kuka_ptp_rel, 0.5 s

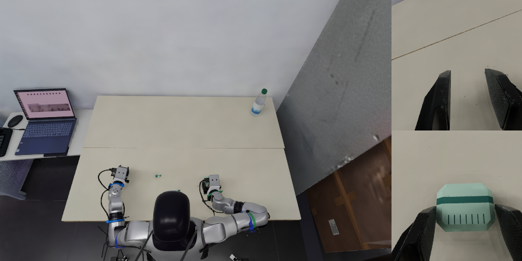R joints -37 -80 78 -40 86 -12 -45, 264 -148 39, 75 17 -64, 12 -99 -12, 53. L joints -3 35 16 -8 -10 25 -21, 340 301 56, 93 -1 -38, -14 -94 -32, 32. Camera -101 -49 1150, 52 -3 -85, -2 -100 2

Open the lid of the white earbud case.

R: PTP_REL {A1 1.99, A2 1.76, A3 0.37, A4 8.89, A5 -9.51, A6 -6.52, A7 22.76}
R: GRIP(12.5)
L: PTP_REL {A1 -5.97, A2 16.19, A3 -5.92, A4 -13.18, A5 -3.79, A6 20.89, A7 -11.87}
L: GRIP(30.2)
